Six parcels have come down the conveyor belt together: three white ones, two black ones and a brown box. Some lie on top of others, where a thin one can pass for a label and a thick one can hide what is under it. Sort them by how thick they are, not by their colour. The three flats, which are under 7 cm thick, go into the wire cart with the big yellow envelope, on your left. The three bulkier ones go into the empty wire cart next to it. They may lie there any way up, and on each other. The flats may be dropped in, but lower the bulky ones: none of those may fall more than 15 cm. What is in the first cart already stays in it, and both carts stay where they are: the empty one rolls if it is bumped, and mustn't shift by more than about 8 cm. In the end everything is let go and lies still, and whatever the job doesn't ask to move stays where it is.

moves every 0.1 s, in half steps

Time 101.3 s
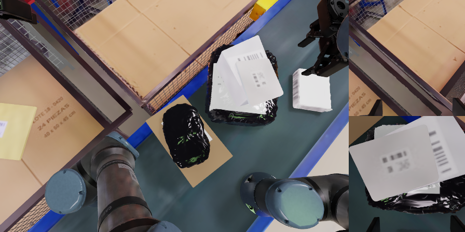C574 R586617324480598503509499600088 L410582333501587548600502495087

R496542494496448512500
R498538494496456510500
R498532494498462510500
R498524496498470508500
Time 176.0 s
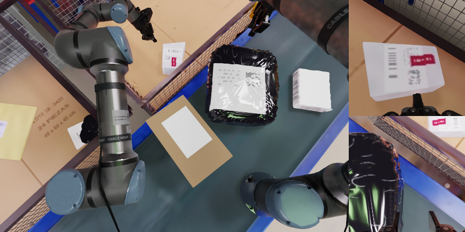C574 R574651379483598492514510599040 L467734437553582478480486403000

R671480325510498508500
R677488289512498510500
R641494323510498508500
R639502297512496508500
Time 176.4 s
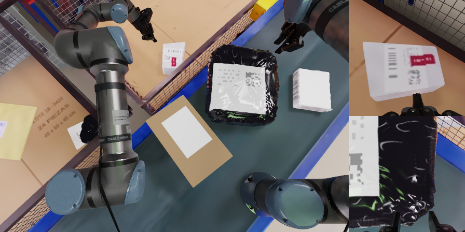C574 R592649360480598496513507599040 L467734437553582478480486403000

R621510294514496506500
R603516300514496506500
R579518332512498504500
R550514384508498504500
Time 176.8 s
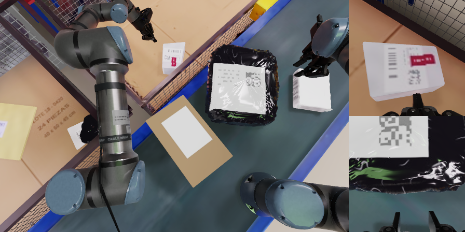C574 R607650334477597501511502599040 L467734437553582478480486403000

R528510430
R514506464
R506504484
R502502494
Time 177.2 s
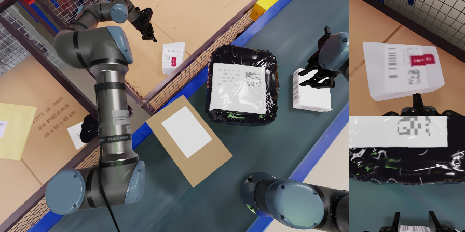C574 R610651327476597502511500599040 L467734437553582478480486403000

hold
hold
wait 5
L506492498
L522470492500500504500
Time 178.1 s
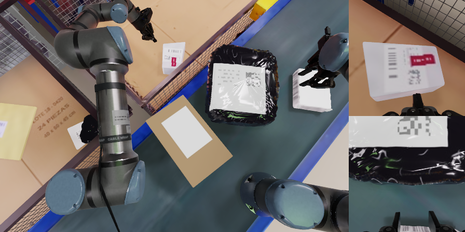C574 R610651327476597503511500599040 L467734437553582478480486403000

L548436480500500508500
L578394464502502512500
L608354442502502516500
L634318414504502520500
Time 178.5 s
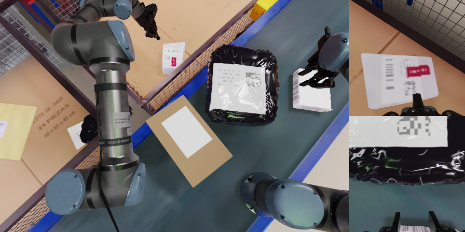C574 R610651328476597502511500599040 L475723434549584478481485403000

L612348426504502516500
L624330398506500520500
L634314366508500520500
L608350386506500518500
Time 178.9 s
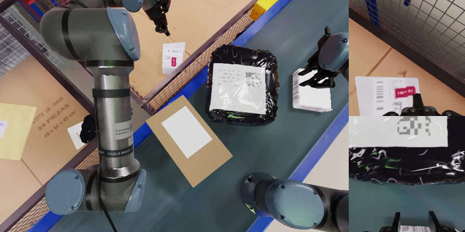C574 R610651328476597502511500599040 L490702422542588479482486403000

L621330350508500518500
L625320314510498520500
L599356344508498516500
L601346308510498518500
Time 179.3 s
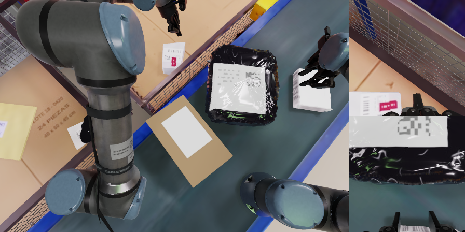C574 R610651328476597502511500599040 L504682404535592482483488402000

L593348280512496518500
L571382318510496514500
L567382290512496514500
L555390276514496512500
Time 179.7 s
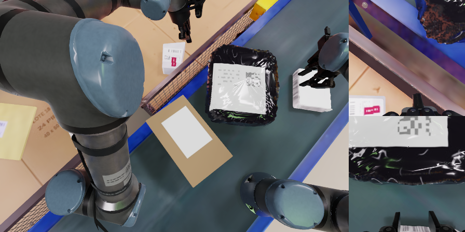C574 R610651327476597502511500599040 L514666380530595487485491402000

L541416320512496510500
L533422306514496508500
L521434308514496508500
L515442310512496506500
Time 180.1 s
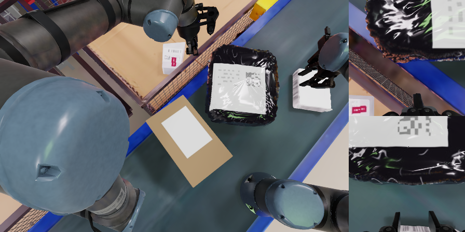C574 R610651327476597502511500599040 L518656357526596493487496401000

L507454330512496506500
L502468368508496504500
L500480412506498504500
L500490448
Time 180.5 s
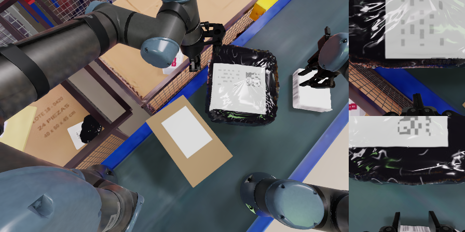C574 R610651327476597502511500599040 L519652341524597496489499401000

L500494472
L500498486
L500498494
hold
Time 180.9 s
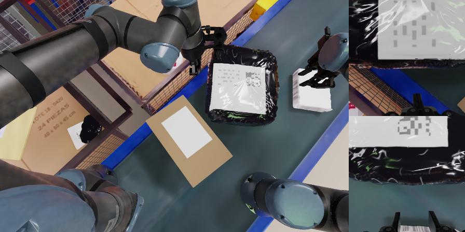C574 R610651327476597502511500599040 L519651338523597497489500401000

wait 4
R500512500 L500512500
R500524500 L500524500
R500536500 L500536500
R500546498 L500546500
R500550498 L500550500
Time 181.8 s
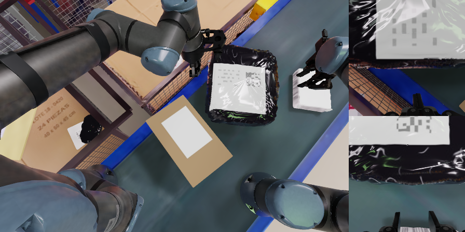C574 R610654328476597503511500599040 L519654338523597498489500401000

R500552498 L500552500
R500552498 L500554500
R502552498 L500554500
R502542498 L500544500
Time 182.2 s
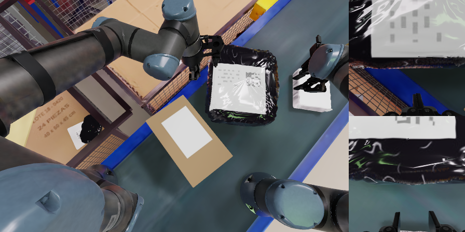C574 R610660328476597503511500599040 L519660338523597498489500401000

R500542498 L502542500
R498542498 L502542500
R496544498500502500500 L504544500
R496544498 L504544500
